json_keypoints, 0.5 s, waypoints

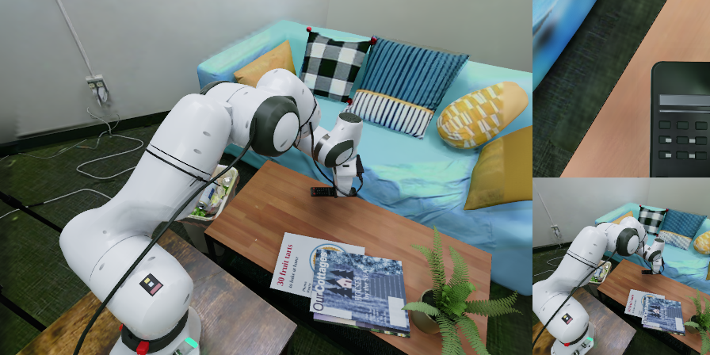R 688 -95 66, 1 -4 -100, -82 -57 1, 43. Camera -26 -309 887, 55 42 -73, 60 -80 -1
{"arm": {"points": [687.5, -90.7, 185.9, 714.1, -77.0, 65.5, 662.3, -112.8, 66.5]}}

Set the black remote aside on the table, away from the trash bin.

{"arm": {"points": [707.4, -161.9, 181.0, 733.7, -152.0, 61.0, 680.7, -171.7, 61.0]}}
